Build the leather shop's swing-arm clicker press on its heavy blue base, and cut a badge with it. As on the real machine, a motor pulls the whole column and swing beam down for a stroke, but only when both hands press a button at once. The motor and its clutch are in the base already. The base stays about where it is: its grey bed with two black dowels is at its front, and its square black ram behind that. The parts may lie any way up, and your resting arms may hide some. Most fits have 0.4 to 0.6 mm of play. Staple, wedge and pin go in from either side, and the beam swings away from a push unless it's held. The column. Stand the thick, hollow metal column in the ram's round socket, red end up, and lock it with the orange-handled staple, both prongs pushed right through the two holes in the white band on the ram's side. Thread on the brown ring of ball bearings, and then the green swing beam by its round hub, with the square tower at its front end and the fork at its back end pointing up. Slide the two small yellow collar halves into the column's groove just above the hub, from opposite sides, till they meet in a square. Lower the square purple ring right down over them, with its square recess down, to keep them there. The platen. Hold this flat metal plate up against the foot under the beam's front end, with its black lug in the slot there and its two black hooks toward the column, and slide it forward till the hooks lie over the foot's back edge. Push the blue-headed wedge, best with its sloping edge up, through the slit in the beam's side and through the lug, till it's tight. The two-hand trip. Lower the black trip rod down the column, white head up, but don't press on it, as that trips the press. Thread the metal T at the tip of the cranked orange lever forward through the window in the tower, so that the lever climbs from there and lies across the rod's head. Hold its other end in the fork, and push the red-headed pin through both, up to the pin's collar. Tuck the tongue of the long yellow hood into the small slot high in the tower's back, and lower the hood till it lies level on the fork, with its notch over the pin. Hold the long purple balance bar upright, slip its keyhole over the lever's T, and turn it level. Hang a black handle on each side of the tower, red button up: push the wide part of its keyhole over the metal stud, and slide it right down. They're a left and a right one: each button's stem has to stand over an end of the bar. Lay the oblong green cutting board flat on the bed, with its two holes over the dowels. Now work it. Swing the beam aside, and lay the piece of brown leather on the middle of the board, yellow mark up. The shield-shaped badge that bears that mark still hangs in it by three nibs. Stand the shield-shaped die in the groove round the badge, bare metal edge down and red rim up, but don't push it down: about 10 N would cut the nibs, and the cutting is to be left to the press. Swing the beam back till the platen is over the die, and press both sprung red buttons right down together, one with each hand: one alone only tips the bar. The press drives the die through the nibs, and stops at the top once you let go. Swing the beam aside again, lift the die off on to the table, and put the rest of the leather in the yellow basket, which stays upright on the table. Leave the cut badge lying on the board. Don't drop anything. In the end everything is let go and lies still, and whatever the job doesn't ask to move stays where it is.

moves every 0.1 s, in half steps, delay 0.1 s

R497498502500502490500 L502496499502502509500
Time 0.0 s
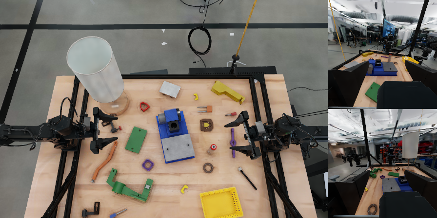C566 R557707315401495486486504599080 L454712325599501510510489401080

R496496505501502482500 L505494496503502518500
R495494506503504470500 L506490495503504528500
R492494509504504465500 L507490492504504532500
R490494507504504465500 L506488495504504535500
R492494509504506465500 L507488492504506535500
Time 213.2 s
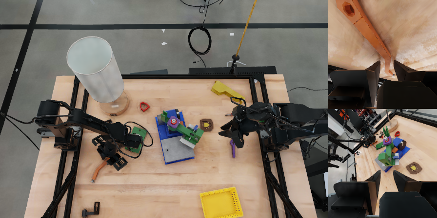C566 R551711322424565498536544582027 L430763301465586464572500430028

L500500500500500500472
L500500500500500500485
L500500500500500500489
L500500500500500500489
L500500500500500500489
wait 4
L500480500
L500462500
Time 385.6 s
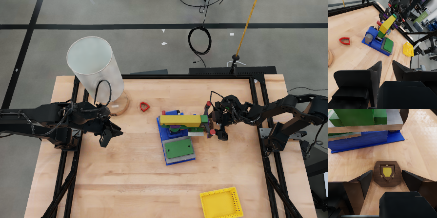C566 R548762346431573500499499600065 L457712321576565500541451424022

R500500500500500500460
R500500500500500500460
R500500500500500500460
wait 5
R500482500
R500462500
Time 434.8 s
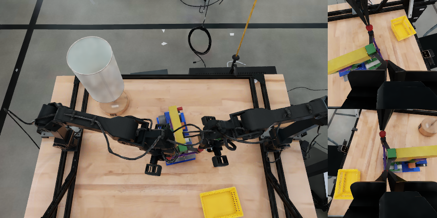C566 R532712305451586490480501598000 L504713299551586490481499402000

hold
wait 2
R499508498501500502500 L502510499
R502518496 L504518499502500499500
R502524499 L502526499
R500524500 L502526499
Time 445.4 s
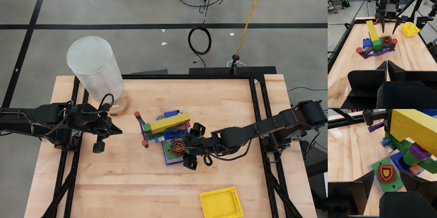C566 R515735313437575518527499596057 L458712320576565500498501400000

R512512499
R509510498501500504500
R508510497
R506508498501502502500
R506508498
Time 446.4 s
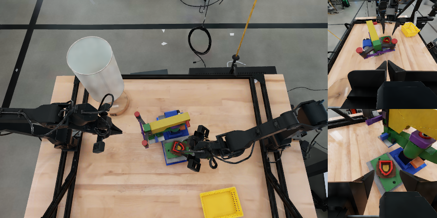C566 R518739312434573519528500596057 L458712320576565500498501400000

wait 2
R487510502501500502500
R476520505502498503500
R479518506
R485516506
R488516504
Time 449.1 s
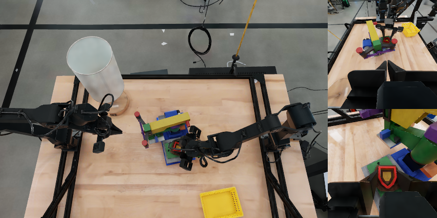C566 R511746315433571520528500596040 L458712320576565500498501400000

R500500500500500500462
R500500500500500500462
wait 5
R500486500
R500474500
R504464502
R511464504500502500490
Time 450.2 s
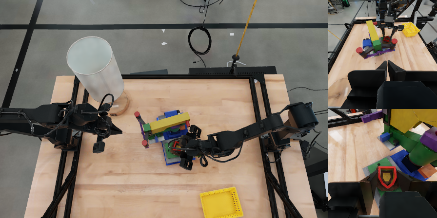C566 R511743315433572520528500596040 L458712320576565500498501400000

R531472514500506500490
R550486523500510500490
R563500531500512500490
R567504533500512500490
R554506525500508500490
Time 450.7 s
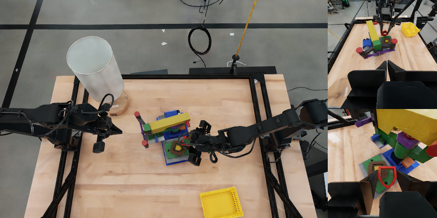C566 R521739320434572524534499594040 L458712320576565500498501400000

R551514525500508500490
R556522528499510498490
R559526529499512498490
R555532527500512500490
R555538527500512500490
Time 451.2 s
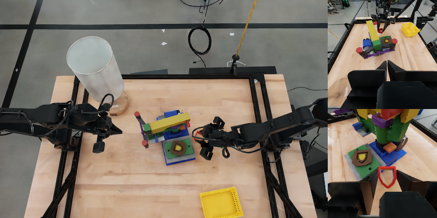C566 R535744326438572529542499591040 L458712320576565500498501400000

R552538526500510500490
R529520516
R519522508500504500490
R516528508
R519534508502504499490
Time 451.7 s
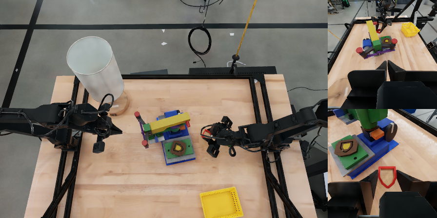C566 R544751331439572533547500588040 L458712320576565500498501400000

R513526508
R511518504
R505516504
R501514502
R500514500
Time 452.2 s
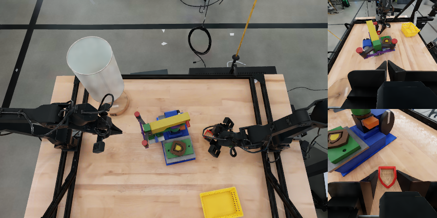C566 R547756332440572534549499587040 L458712320576565500498501400000

R500510500
R500510500
R500510500
R500510500
R500508500
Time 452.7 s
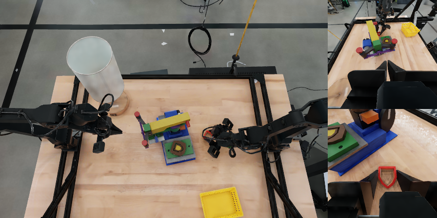C566 R547759332440572534549499587040 L458712320576565500498501400000

R501504502
hold
hold
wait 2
R500500500500502500540
R499500498498502501540
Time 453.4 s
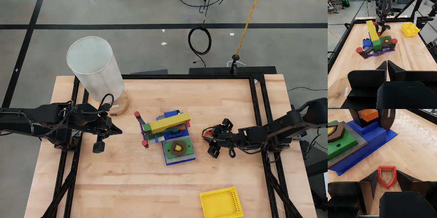C566 R547760332440572534549499587041 L458712320576565500498501400000

R499500498501500502536
R500500500500500500516
hold
hold
hold
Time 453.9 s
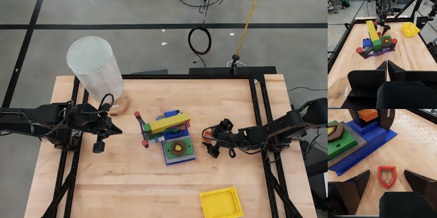C566 R547760332440572534549499587079 L458712320576566500498501400000

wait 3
R517480490502498499500
R533458478503496498500
R524460475510486490500
R504470479517476482500
R486472481518470481500
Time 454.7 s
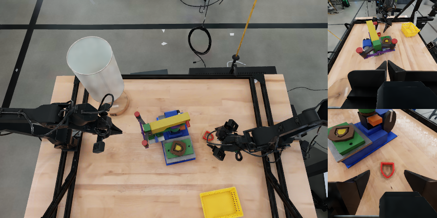C566 R551753328441573534543494590079 L458712320576566500498501400000

R484480482520470480500
R482484483518470481500
R481482484518470481500
R481482484517470480500
R481482484518470481500
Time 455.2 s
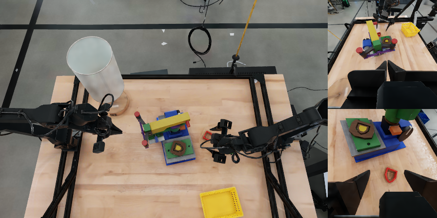C566 R546748324445577531516473595079 L458712320576566500498501400000

R481484484518470481500
R481482484518470481500
R481482484517468480500
R481484484516468481500
R480484483516468481500
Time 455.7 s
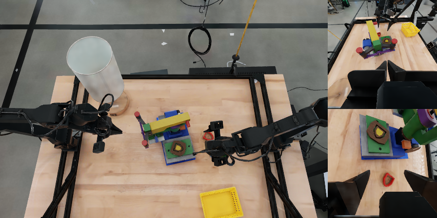C566 R542744320450581529485459590079 L458712320576566500498501400000

R479484486516468481500
R479484486514468479500
R478486487514468479500
R475488486512470479500
R475490486510470477500
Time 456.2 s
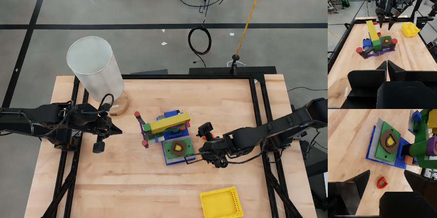C566 R537740317456586527454453576079 L458712320576566500498501400000

R473490488509468476500
R473490488509468476500
R470492490504470475500
R470496493502470473500
R465498494500470473500
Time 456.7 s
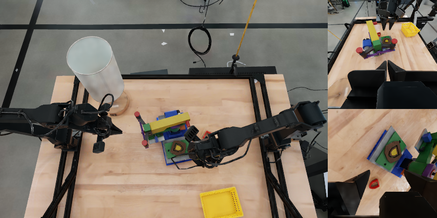C566 R530738314468592522427461557079 L458712320576566500498501400000

R462502493496472471500
R461504494491476472500
R465504496490478473500
R476502498493484480500
R480502497492488486500
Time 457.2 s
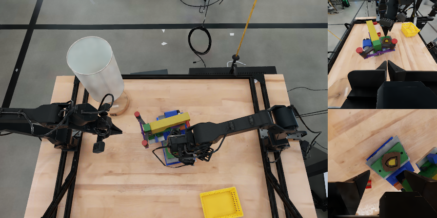C566 R521738313487598512410483540079 L458712320576566500498501400000

R480504497493490488500
R482504499493490488500
R486504498494492489500
R490502497495494494500
R492502499496496495500
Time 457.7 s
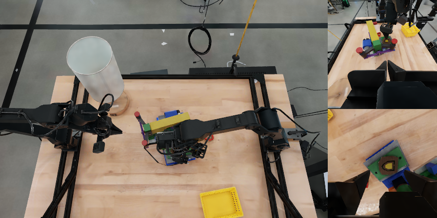C566 R517739312496600507406494533079 L458712320576566500498501400000

R490502500496494495500
R490502500495494494500
R492502499495496494500
R493502500496496495500
hold
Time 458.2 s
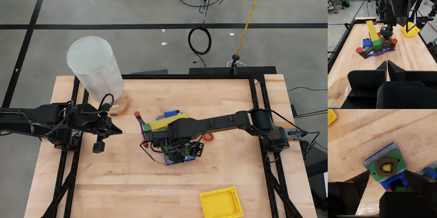C566 R514739312500600503405500530079 L458712320576566500498501400000

hold
hold
hold
R502518499
R500532500
R502528499
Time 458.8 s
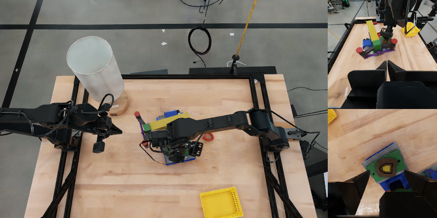C566 R514741312501600502404500528079 L458712320576566500498501400000

R499522498
R500520500
R500520500502500499500
R501516502
R502512499
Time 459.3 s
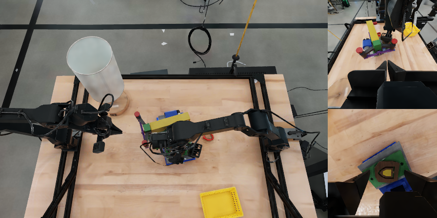C566 R514746312501600503404501528079 L458712320576566500498501400000

R500510500
R500510500
R500512500
R500510500
R500508500
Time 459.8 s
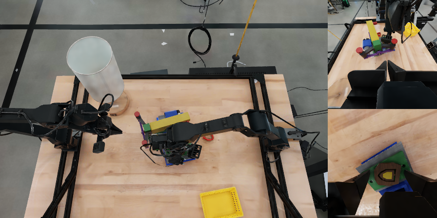C566 R514749312501600503404501528079 L458712320576566500498501400000

hold
hold
hold
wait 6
R503502500500500500460
R503502500500500500460
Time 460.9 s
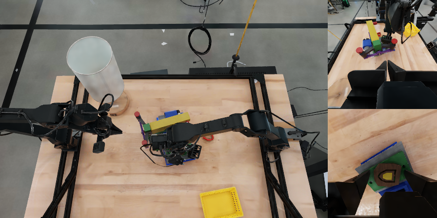C566 R514749312501600503404500528073 L458712320576566500498501400000

R500500500499500498460
R500500500499500498460
R499500498500500500460
R500500500500500500460
hold
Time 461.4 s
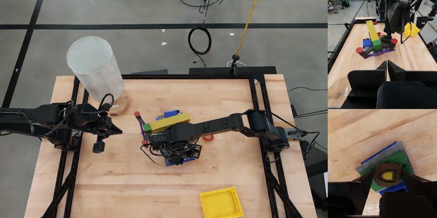C566 R514749312502600503404501528061 L458712320576566500498501400000

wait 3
R500482500
R500462500
R516460478500496500490
R532464456500492500490
R524480465500494500490
R526490465498494501490
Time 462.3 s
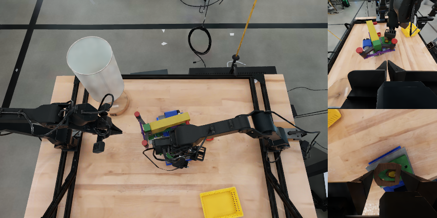C566 R518743307503600503403502525061 L458712320576566500498501400000

R535498454500492503490
R545498439501488502490
R527498462500492500490
R526498465500492500490
R534500452500488500490
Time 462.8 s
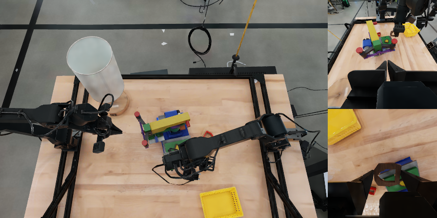C566 R526742297502600503402501518061 L458712320576566500498501400000

R543500438500484500490
R525500464498492501490
R526500465498492501490
R535502454500488500490
R545504439500484500490
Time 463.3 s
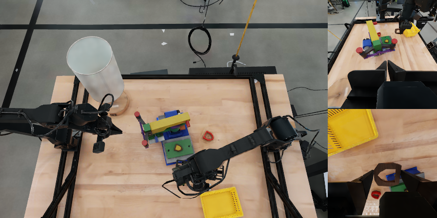C566 R534743286502600503400501509061 L458712320576566500498501400000

R525502464498490501490
R525502466498490501490
R535504454500488500490
R543506441500484500490
R541508442498484501490
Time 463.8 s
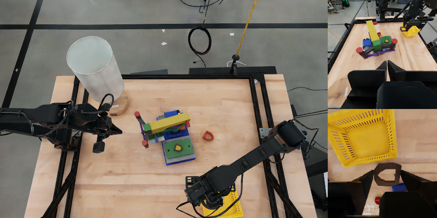C566 R543744274502600504400502497061 L458712320576566500498501400000

R541510442498484501490
R529506458500488500490
R525508466500492500490
R524512465500490500490
R528518461500488500490
